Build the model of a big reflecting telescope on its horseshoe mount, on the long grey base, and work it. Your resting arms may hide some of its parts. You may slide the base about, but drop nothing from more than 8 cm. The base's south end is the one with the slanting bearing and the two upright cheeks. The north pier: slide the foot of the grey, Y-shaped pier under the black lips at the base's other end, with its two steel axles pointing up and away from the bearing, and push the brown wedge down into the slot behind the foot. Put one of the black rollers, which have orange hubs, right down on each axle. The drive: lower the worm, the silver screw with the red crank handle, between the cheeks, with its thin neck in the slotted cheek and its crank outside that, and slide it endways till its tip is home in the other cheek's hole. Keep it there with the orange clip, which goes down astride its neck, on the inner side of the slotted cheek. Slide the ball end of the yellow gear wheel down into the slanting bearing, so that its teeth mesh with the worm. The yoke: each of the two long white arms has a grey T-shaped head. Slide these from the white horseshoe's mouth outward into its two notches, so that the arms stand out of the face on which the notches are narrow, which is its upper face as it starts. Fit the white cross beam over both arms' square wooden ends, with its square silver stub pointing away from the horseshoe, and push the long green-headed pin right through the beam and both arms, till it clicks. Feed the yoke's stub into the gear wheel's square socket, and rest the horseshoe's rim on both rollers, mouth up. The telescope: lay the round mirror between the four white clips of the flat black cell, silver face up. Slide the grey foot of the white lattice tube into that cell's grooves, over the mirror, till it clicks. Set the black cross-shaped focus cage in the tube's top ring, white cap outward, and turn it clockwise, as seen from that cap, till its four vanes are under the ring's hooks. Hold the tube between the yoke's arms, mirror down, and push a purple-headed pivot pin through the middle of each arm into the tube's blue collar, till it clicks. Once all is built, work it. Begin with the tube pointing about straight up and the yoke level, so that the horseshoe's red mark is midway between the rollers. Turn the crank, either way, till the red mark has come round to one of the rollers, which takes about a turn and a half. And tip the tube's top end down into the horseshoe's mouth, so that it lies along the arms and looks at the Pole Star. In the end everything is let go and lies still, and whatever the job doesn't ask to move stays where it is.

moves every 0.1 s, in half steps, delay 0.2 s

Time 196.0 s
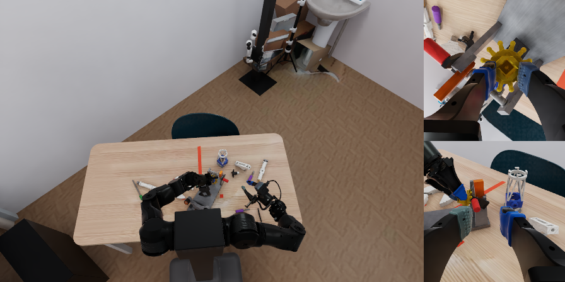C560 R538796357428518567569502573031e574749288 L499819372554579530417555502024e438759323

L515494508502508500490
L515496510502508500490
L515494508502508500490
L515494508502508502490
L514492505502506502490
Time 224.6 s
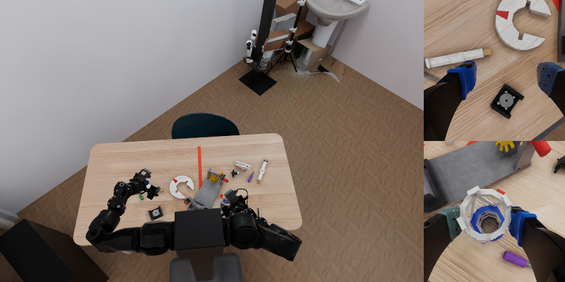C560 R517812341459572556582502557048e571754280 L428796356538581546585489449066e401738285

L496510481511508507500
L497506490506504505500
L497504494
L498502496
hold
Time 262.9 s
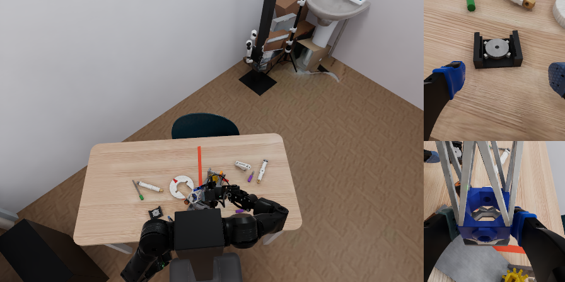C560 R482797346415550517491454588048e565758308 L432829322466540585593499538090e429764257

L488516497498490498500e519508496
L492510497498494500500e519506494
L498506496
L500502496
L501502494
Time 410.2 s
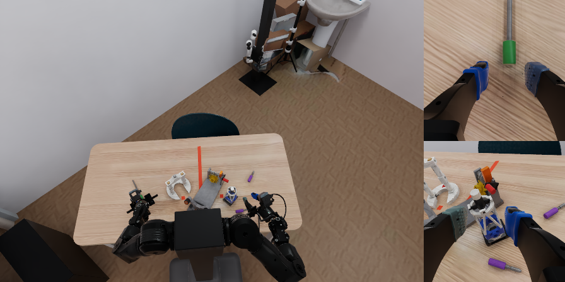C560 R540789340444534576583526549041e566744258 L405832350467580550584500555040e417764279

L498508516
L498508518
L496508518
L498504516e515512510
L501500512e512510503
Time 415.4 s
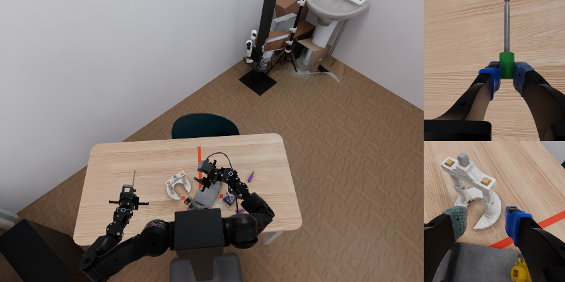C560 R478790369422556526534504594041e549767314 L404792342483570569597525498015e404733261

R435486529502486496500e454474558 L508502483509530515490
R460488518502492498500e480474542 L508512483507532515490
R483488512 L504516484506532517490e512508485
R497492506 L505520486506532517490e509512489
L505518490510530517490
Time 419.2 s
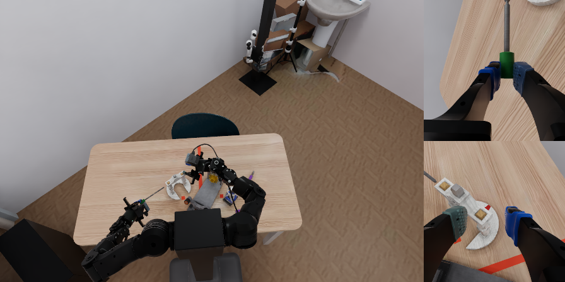C560 R466788375421558519525502597041e544759328 L414803339518556581544569442015e404735263

L507494511
L507494509
L505496507
L504496504
L502496504
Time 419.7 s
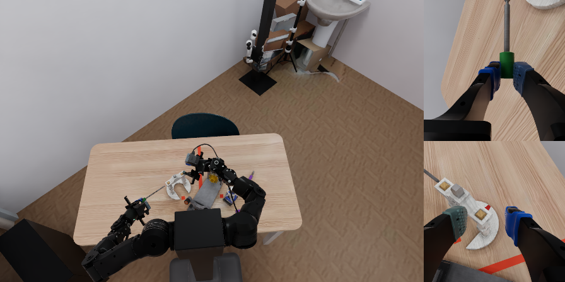C560 R466788375421558519525502597041e544759328 L415802340518555581544569443015e404736263

L502496504
L502496504
L502496504
L502496504
L502496504
L502496502
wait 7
L504500502
L508502503
L510502505
L510500505
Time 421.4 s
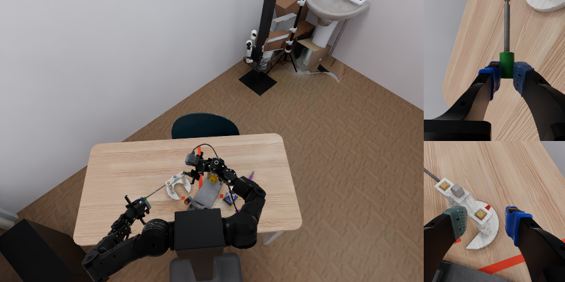C560 R466788375421558519525502597041e544759328 L416802341518555581544570443015e404736263

L507500507
L510500505
L509500507
L509500507
L509502507
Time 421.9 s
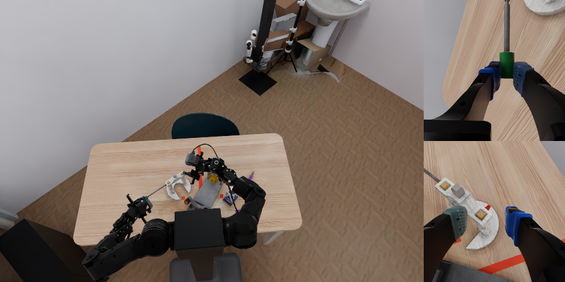C560 R466788375421558519525502597041e544759328 L418801342518555581543570443015e404737264

L510500505
L506500505
hold
hold
hold
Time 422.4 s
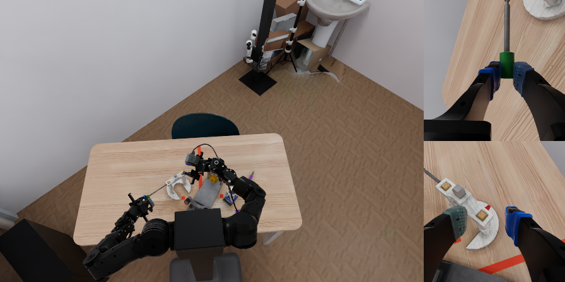C560 R466788375421558519525502597041e544759328 L419801343519555581543570443015e404738264

hold
hold
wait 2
R502526498500496504500
R506550497501490506500
R513568493497490506500
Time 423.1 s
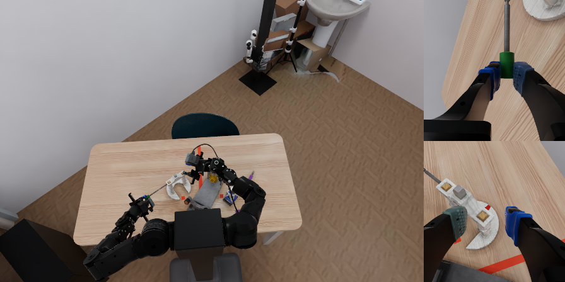C560 R466788375419556519524501597041e543760328 L420802343519555581543570443015e405738264

R509562491497492506500
R505548490497494506500
R503538490497496506500e493498505
R501530492500496504500e495496506
R504526496
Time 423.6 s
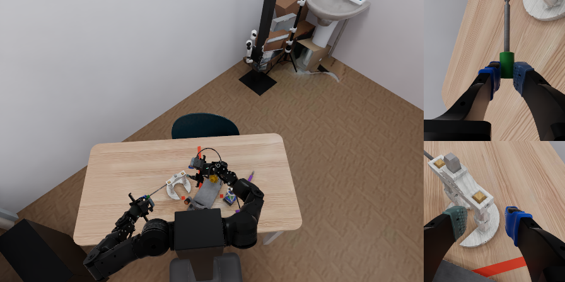C560 R469800374415551514518503598041e542761327 L420802343519555581543570443015e405738264

R502516502
R498516498500498502500
R496516496
R498518496
R497518494498496502500
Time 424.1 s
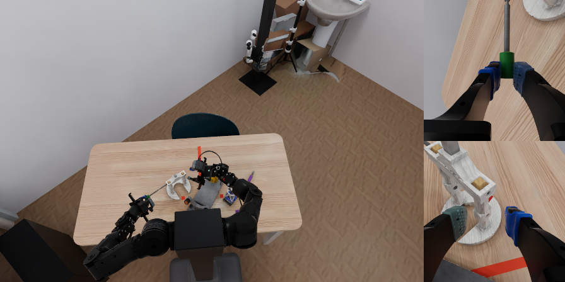C560 R470805375415550514517501599041e541761328 L420802343519555581543570443015e405738264

R497512494
R496508496
R496502496
R496502496
R496502496
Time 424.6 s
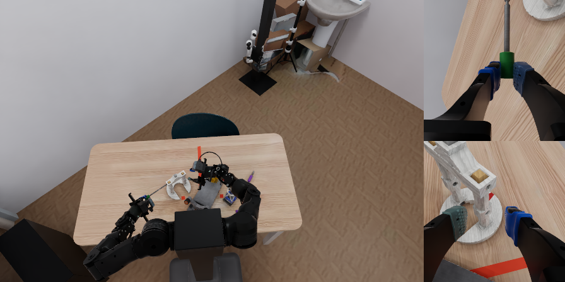C560 R470807374414549513516502599041e539762328 L420802343519555581543570443015e405738264

R498502496
R496502496
R496502496
R498502496
R498502496
R498502498
R498502498
R496502496
R483512494
R471518491
R471516489498498498500
R473514491
R476514496
R476514496
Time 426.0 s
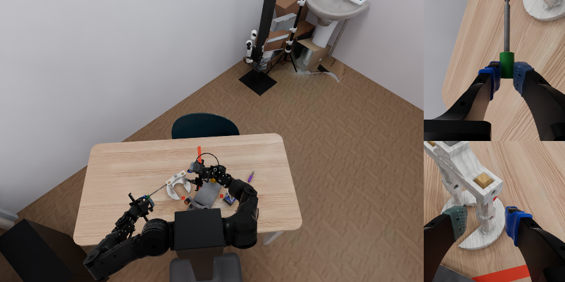C560 R466809373414550512515503599041e536763328 L420802343519555581543570443015e405738264

R478508496
R482508496
R482508498
R482508498
R480506500
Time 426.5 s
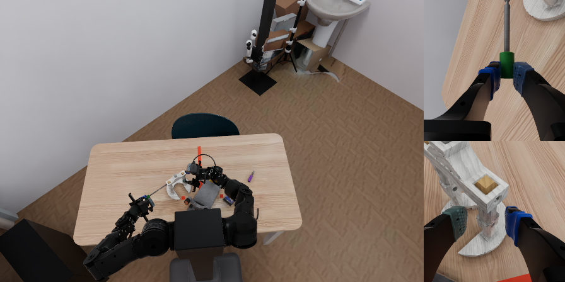C560 R462812373414550512516503599041e531763329 L420802343519555581543570443015e405738264

R486504501
R490502499
R494500497
R496498498500498500460
R498500498500498500460
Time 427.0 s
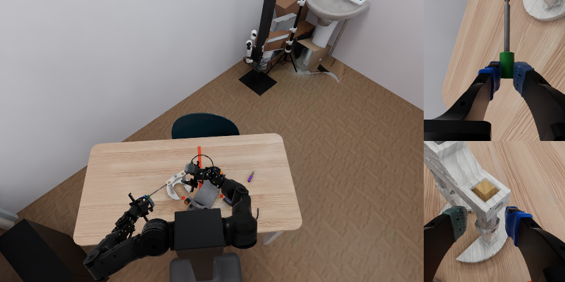C560 R460813373414550512516503599041e528763329 L420802343519555581543570443015e405738264

R498500498500498500473
R496500498500498500482
R496500498500498500482
R496500498500500500482
hold
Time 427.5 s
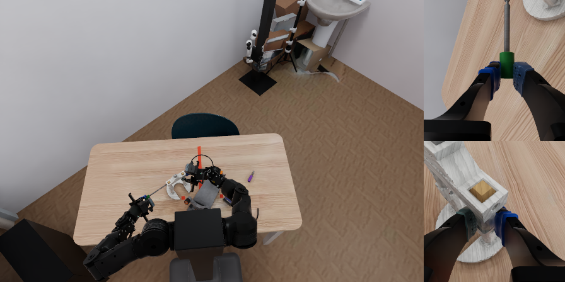C560 R460813373414550512515503599019e528763329 L419802343518555581543570443015e405738264

hold
hold
hold
L505500507502502500490
L509500513502504502490
L512498517
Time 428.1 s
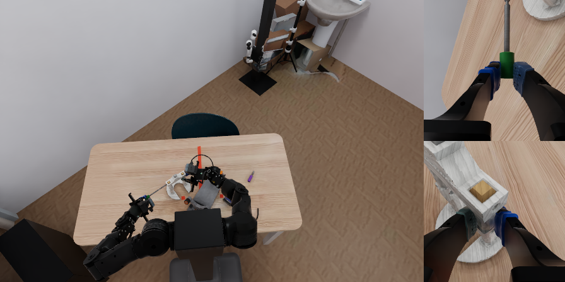C560 R460813373414550512515503599019e528763329 L420802344519555581543570443015e405739264

L512496519504504500490
L516498518
L518496518
L520496518
L522496518
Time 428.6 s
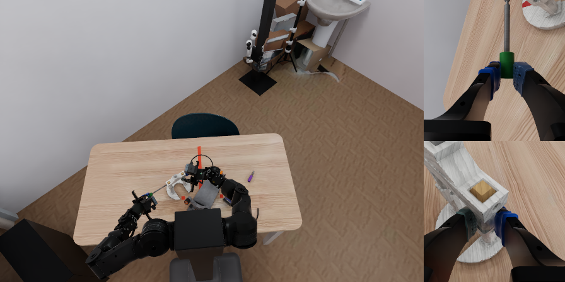C560 R460813373414550512515503599019e528763329 L423802347521554581541571443015e405742266

L522496516
L519496514
L517498512
L515498512
L515496512
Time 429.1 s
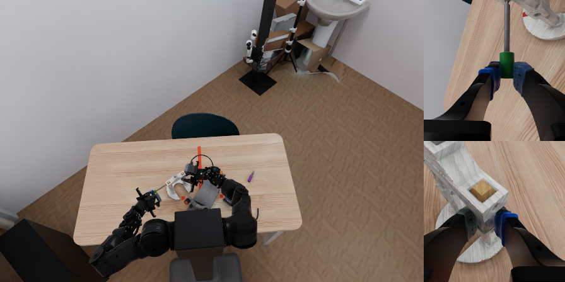C560 R460813373414550512515503599019e528763329 L427802350521554582541571443015e406745267

L513496511
L509496509
L505498507
L502498502
hold
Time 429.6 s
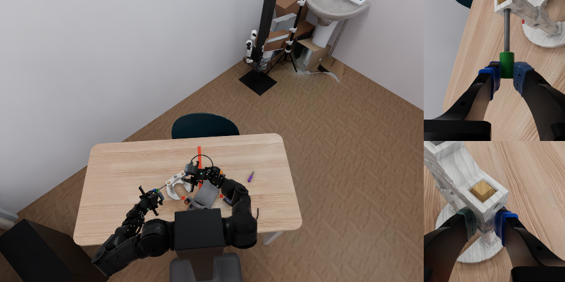C560 R460813373414550512515503599019e528763329 L430802352521554581541571442015e407748268

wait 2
L508498505
L515498510
L521496514
L520496516
L522496516502498498490
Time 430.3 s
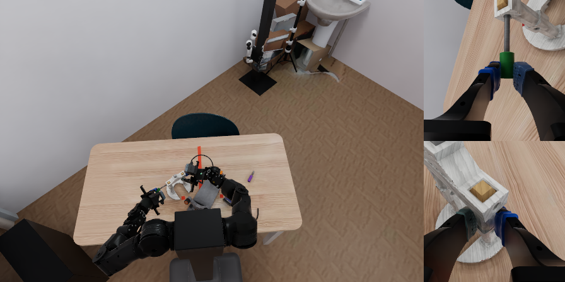C560 R460813373414550512515503599019e528763329 L432802353521554581541571442015e408749268

L522494516
L520494516
L518494516
L517494514
L515494512
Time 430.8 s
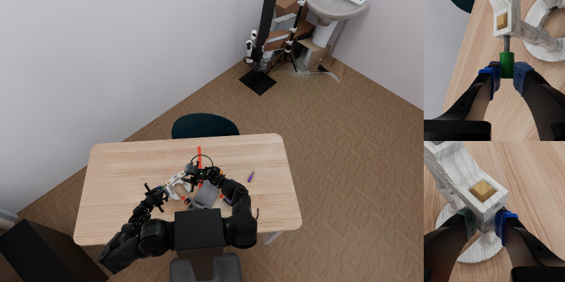C560 R460813373414550512515503599019e528763329 L436802356520555581542570443015e410753270

L515494510
L515494510502502498490
L517494512
L517494512
L513494509
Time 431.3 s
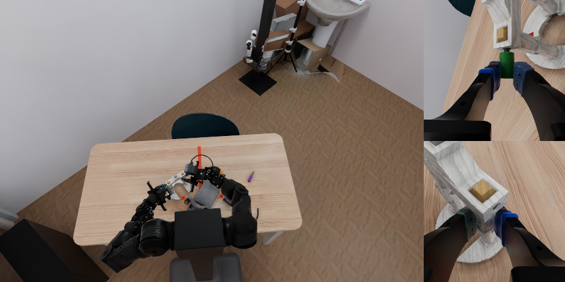C560 R460813373414550512515503599019e528763329 L439802358519555581542570443015e411755271

L510494505
L508494503
L510494503
L510494503
L510494503
L510494503
L508494503
L508494503
L508496503
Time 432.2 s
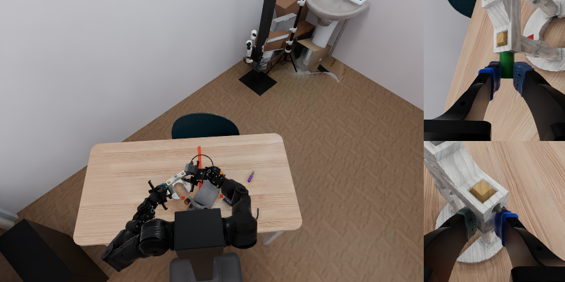C560 R460813374414550513516503599019e528763329 L439802358519555582541571443015e411756272

L508496503
L506496501
L506496501
L506496501
L506496501
L506496501
L506496501
L506496501
L506496501
L506496501
L504498500502500498514
L502498502500500500513
L500500502498498502511
R505500509 L488508499495496506500
R505500507 L488508499496496504500
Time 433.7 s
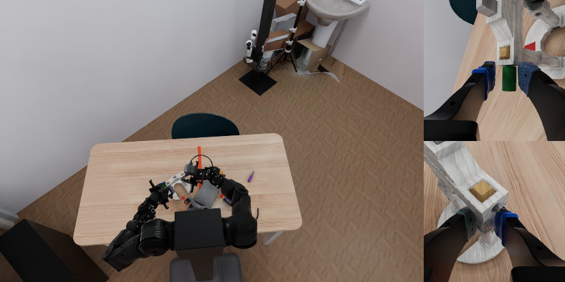C560 R460813373414550511514503599019e528763329 L441800359521553582542571444027e412756272

R505500507 L488508497496496504500
R505500507 L484496482498496504500
R505500507 L479486466498498504500
R505500507 L477484466503508510500
R507500509 L475490469506518519500
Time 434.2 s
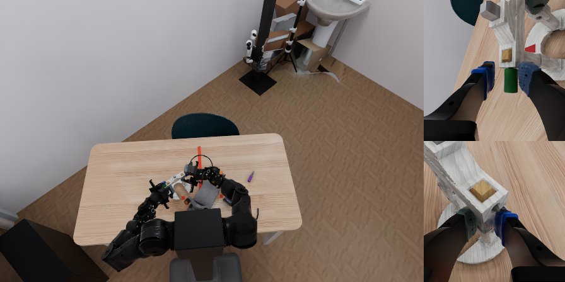C560 R459813373414550510514503599019e528763329 L442796358523550584543572445027e410754271

R507500509 L476492479512524521500
R507500509 L475492485514526524500
R507500509 L475496489514526524527
R507502509 L473498491514524524527
R507502509 L475498493514524524516
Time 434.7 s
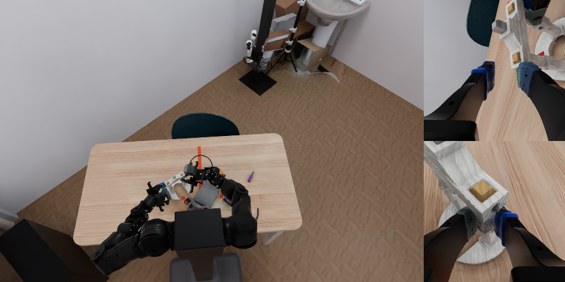C560 R459813372414550510514503599019e528763329 L442790354539539583523583450038e406745269

R505500509 L476498496516524522500
R505500507 L476496498516526522500
R505500507 L476496498516524522500
R505500507 L476492502520524522500
R505500507 L478492504520524522500
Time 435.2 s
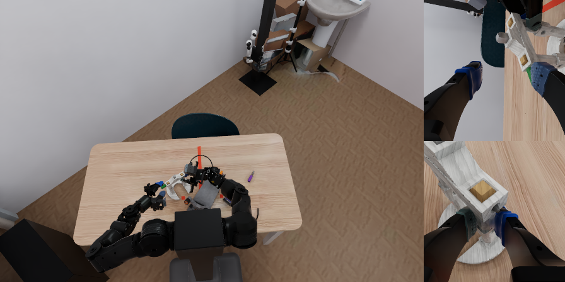C560 R459813372414550511514503599019e528763329 L442786351557532576500592461053e403741271

R505500507 L477492506520524522500
R505500507 L477490508520524520500
R505500507 L477490508520524520500
R505500507 L479488510520522520500
R505500507 L479486510520522518500
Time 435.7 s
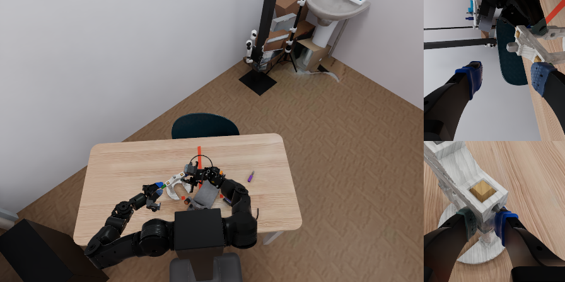C560 R459813372414550510514503599019e528763329 L441782350573527563480596482053e402740273

R503500506 L479486510522524518500
R503500506 L479484512522524518500
R505500507 L481482512522524516500
R505502507 L478478514521522514500
R505500507 L478478514521520514500
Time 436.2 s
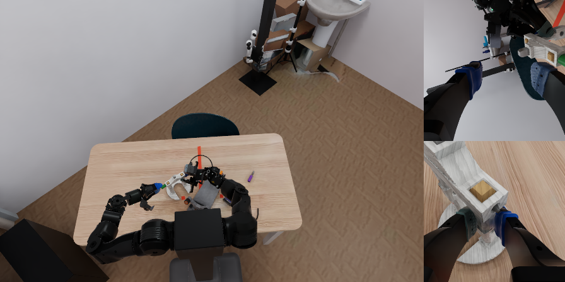C560 R459813372414550510514503599019e528763329 L440778349585528545466594507053e402742277

R505500507 L480480514517514512500e506518517
R505502507 L482484514511510507500e507518515
R505486507 L486490515506500503500
R505470507 L486496515504494500500
R500462502498504504490 L489500511502492500500
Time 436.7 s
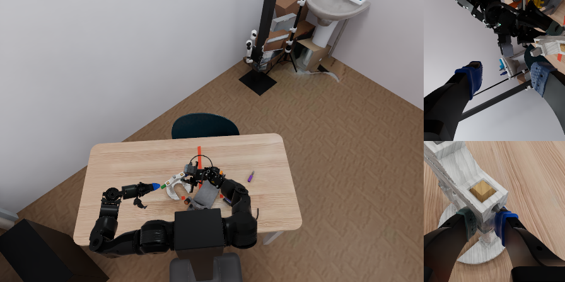C560 R459813372415551510514503599019e529763329 L439774348590530532462589524053e403745280

R498462500493506505490 L489502511500492500500
R498472498481510506490 L491502511500492500500
R498478496471514509490 L491502511500492500500
R500484500465516506490 L491502511500492500500
R502488502465516504490 L489500511500492500500
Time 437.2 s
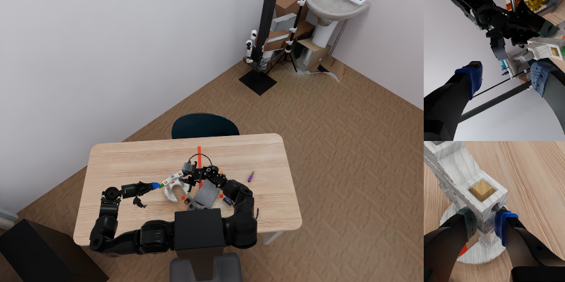C560 R458807370414551508518516597019e532764328 L439774349590530532462589525053e403745281

R502488504465518504490 L489500511500492500500
R502486504465520504490 L489502509500492500500
R500488500468520503490 L489502509500492502500
R502488498468520503490 L489504509500492502500
R502488496466520503490e511502495 L489502509500492500500
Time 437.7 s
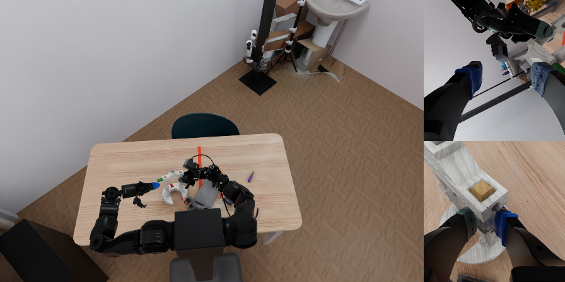C560 R458806368415552504531545584019e533765326 L439774349590530532462589525053e403745281

R504488496466522503490 L489502511500492500500
R505488494468520501490 L489502511500492500500
R503486492468518503490 L489502509500492500500
R505484490465518504490e499522474 L491502509500492500500
R505480488465518506490e495526467 L491502509500492502500
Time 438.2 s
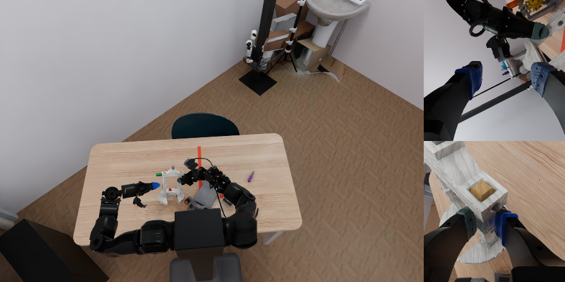C560 R458804364415553502543567561019e534767324 L439774349590530532462589525053e403745281

R506476484463518510490 L489502509500492502500
R502474476463514512490 L489502511500492500500
R508472481465512510490 L489502511500492500500
R512472483465512512490e495520469 L489502509500492500500
R516472484465510512490e490522465 L491502509500492500500
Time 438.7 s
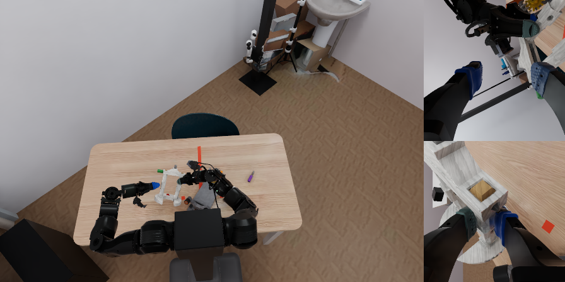C560 R458799359412548496545584531019e534771318 L439774349590530532462589525053e403745281

R512472481466508517490 L489502509500492500500
R506476483476502514490 L489502509500492500500
R507480491483502510490 L489502509500492502500
R509482493483502508490e482512480 L489502509500492502500
R509482493483502510490e478514478 L489502509500492500500
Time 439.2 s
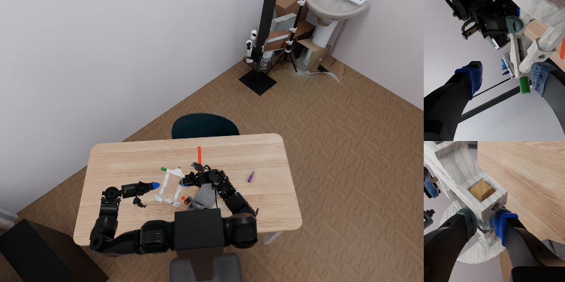C560 R462794355409540490539592509019e533774313 L439774349590530532462589525053e403745281

R503480492485504513490 L489502511500492500500
R501486494489502509490 L489502511500492500500
R503486494489500507490 L489502509500492500500
R505484494487500509490e475508485 L489502509500492500500
R504484496489500509490e470508483 L489502509500492502500
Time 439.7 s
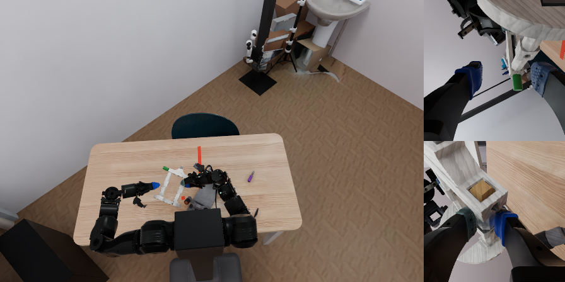C560 R463791353407534487534594499019e531776309 L439774349590530532462589525053e403745281

R498486500493502509490 L489502509500492502500
R496492498495500506490 L489502509500492500500
R500496500 L489502511500492500500
R500496500 L489502511500492500500
R500496500 L491502509500492500500
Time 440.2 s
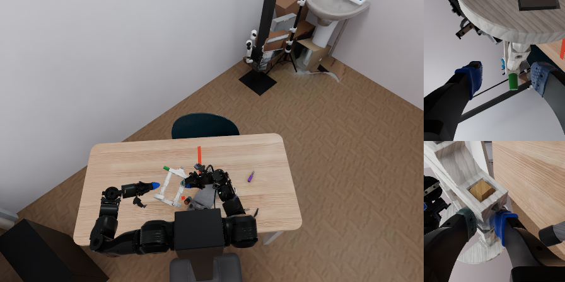C560 R463790352406530486531595494019e528777308 L439774349590530532462589525053e404746281

R500496502 L491502509500492500500
R502494502 L489502509500492500500
R502494502 L489502509500492500500
R502494502 L489502509500492502500
R500494502 L489502509500492502500
R502494502 L489502511500492500500
R500496502 L489502511500492500500
R500494502 L489502511500492500500
R500494502 L503516514498490496500
R500496502 L512528519499488492500
R500496502 L510526519499490494500
R500496502 L508520519499490494500
R500494502 L506516521500490496500
R500496502 L508518519500490496500
R500496502 L504512519500490498500
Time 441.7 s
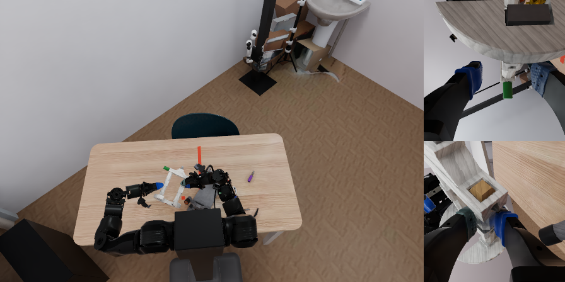C560 R463790352406530486531595494019e528777307 L443779350591526533466591523053e406750282

R500496502 L502508518500490498500
R500496502 L502506516500492500500
R500496502 L504506517498492500500
R500496502 L504506517498492500500
L502506516500492500500e510516501
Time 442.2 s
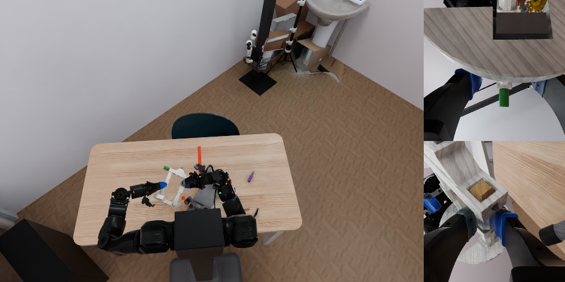C560 R463790352406530486531595494019e528777308 L446781352591525534466591523053e407753283

L499504514500492500500e508514499
L495502512500492498500
L491504507498492500460
L489504509498492502460
L489504509498492502460
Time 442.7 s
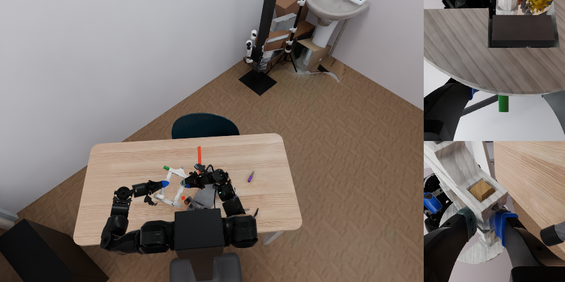C560 R463789353406530486531595494019e528777308 L448781353591524534467591524041e409755284

L489504509500492500477
L489504509500492500477
L489504509498492502477
L489504509500492500490
L489504509500492500490
L489504509498492500490
L489504509500492500490
L489504507500492502490
L491504507500492502490
L489506509498492502490
L489504507498492500490
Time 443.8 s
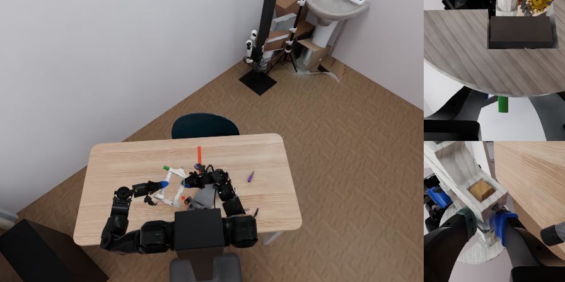C560 R463789353406530486531595494019e528777308 L448781353591524534467591524024e409755284

L489504509498492500490
L489504509498492500490
L489504509500492502490
L489504507500492502490
L489504509498492500490
R500500500500500500516 L489504507498492500490
R500500500500500500516 L489504509498492500490
R500500500500500500514 L489506509498492502490
L489504509500492500490
L489502509500492500490
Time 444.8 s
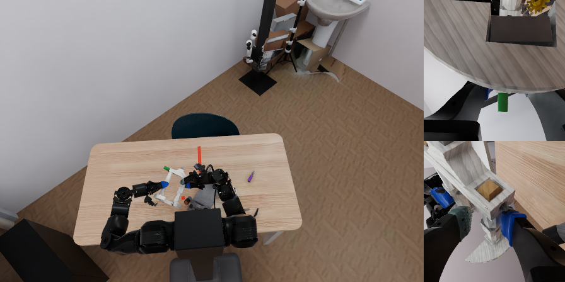C560 R463789353405529486530595494034e528777308 L448781353591525534466591523024e409755284

L489502509498492500490
L489502509498492500490
L489502511500492500490
L489502509500492500490
R514498501 L489502509498492500490
R526494503 L489502509498492500490
R530492503 L489502509500492498490
R524496504e495502493 L489502509500490498490
R520498502e491504493 L489502509500492500490
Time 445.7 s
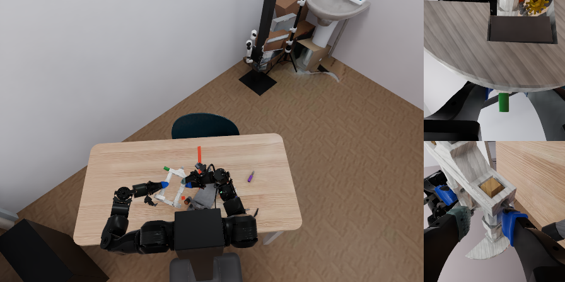C560 R466787353405529486529595495034e528777308 L448782353591526534466591523024e409755284

R512496501 L489500511500492498490
R512496499 L489500511500490498490
R514498499 L491498511500490498490
R516498500 L489498513500490498490
R514500499 L491498513500492498490
